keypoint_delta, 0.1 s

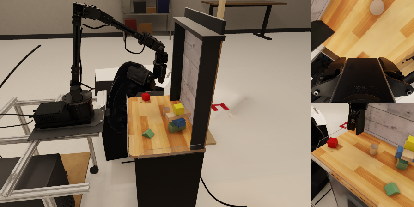R 3 352 778, -8 99 15, -66 6 -75, 51. Camera 466, 0 50 86, 100 0 0

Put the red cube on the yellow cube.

R489518517497501503484497503
